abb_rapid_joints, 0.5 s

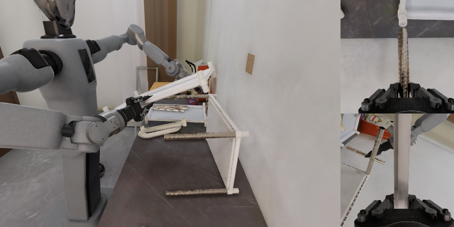R joints -128 4 65 121 -52 15 38, 400 -149 389, 48 88 7, -39 14 91, 21. L joints 132 33 -65 -93 60 -2 23, 693 370 230, 79 0 -61, 0 100 0, 21. Camera 514 -856 646, -5 91 -41, 100 6 0
T_ROB_R: MoveAbsJ [-128.2,3.8,64.7,120.9,-51.5,15.5,37.6], vmax, fine, tool0;
T_ROB_R: g_MoveTo 21.3;
T_ROB_L: MoveAbsJ [132.2,32.6,-64.6,-92.6,59.9,-1.6,23.3], vmax, fine, tool0;
T_ROB_L: g_MoveTo 21.1;

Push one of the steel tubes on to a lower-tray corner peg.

T_ROB_R: g_MoveTo 0.0;
T_ROB_L: MoveAbsJ [133.7,32.6,-64.5,-92.3,60.3,-0.2,23.0], vmax, fine, tool0;
T_ROB_L: g_MoveTo 0.0;
